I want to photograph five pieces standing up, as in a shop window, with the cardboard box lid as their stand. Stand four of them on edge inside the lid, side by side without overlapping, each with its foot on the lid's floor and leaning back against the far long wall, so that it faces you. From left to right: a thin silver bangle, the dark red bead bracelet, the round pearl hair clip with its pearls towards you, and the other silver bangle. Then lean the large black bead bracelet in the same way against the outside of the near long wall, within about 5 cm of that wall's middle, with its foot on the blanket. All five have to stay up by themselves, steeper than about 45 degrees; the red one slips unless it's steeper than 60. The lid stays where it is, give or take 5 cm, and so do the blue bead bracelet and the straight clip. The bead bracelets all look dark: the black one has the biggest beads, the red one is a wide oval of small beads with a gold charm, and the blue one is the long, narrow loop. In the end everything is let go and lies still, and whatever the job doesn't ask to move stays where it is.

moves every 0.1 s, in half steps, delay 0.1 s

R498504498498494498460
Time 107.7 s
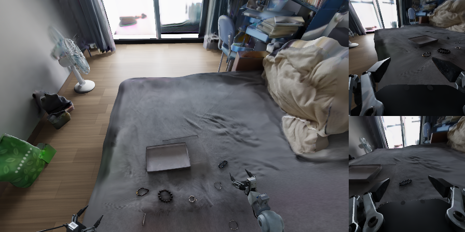C549 R600743346480530593598500521102e624749190 L403742291540527588591498459101e417733148

R496508496495488495460
R496516496491482491460e565424502
R491522495487476489460e580398509
R491532493482470486460
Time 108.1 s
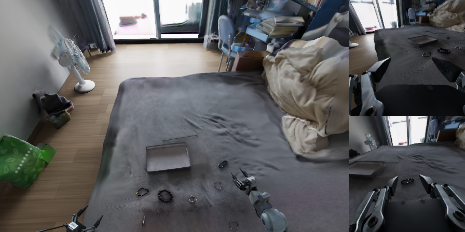C549 R598744345471534589595498532055e631740191 L403742291540527588591498459101e417733148

R491534491482468486464
R493530495484470486479e557390538
R491528495484470484491e556378546
R493534491482468484500
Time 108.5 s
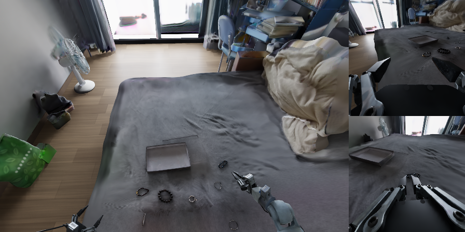C549 R595750344455547576584494553014e644720197 L403742291540527588591498459101e417733148

R493532493482468486500
R495528495482470484500
R494526497484470484500
R486518502486468488500
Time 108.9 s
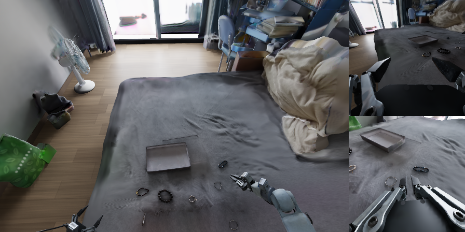C549 R592757340446563556568494573013e648707209 L403742291540527588591498459101e417733148

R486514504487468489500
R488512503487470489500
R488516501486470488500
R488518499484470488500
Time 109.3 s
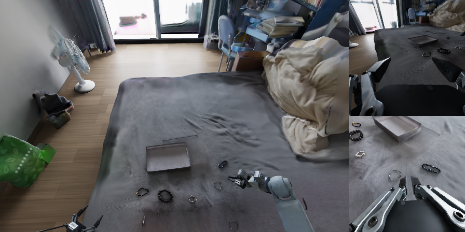C549 R589762338441573534548498588013e645716223 L403742291540527588591498459101e417733148

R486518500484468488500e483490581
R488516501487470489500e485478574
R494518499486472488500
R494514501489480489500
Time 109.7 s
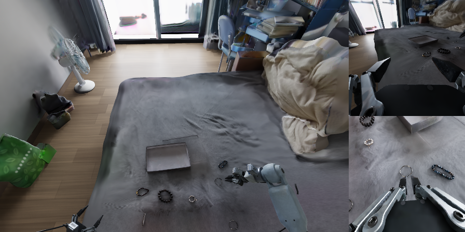C549 R586767337442581512527505596013e641715238 L403742291540527588591498459101e417733148

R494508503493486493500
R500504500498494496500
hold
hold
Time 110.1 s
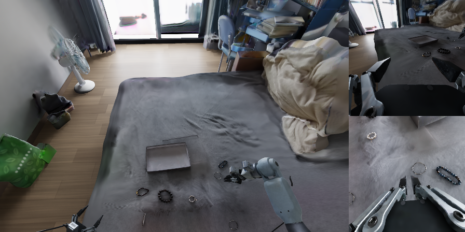C549 R585769337445583504519508598013e639712245 L403742291540527588591498459101e417733148

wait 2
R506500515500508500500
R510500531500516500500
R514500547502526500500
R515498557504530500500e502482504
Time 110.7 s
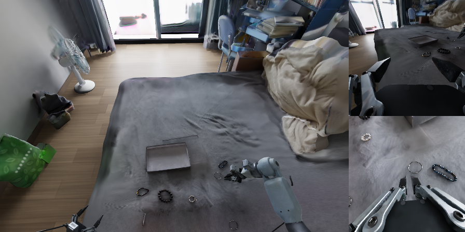C549 R586769341446584509527508596013e639712245 L403742291540527588591498459101e417733148

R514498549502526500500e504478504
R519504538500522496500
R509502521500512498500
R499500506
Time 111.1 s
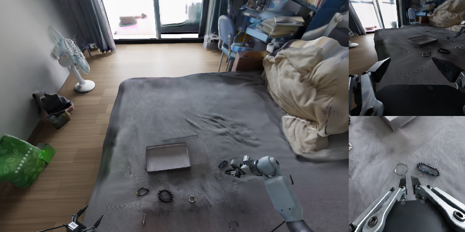C549 R589769350449584519544506590013e639710246 L403742291540527588591498459101e417733148

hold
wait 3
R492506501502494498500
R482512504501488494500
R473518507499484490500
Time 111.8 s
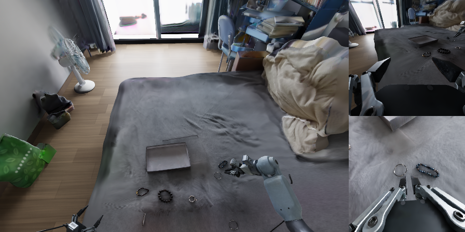C549 R588769351450584519542505591013e639710248 L403742291540527588591498459101e417733148

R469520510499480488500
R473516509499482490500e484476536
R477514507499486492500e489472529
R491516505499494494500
